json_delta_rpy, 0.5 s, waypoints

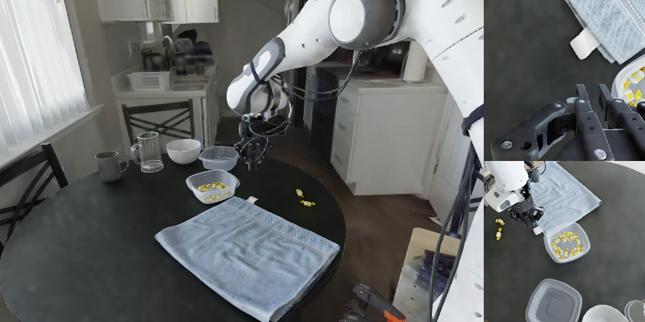R 646 -256 122, 3 1 -100, 75 66 3, 17. Camera 125 546 562, 53 -75 -40, -82 -57 -2

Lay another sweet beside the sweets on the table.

{"arm": {"position": {"x": 121.5, "y": 62.0, "z": -12.2}, "rotation": {"roll": -1.3, "pitch": -0.8, "yaw": -2.5}}}
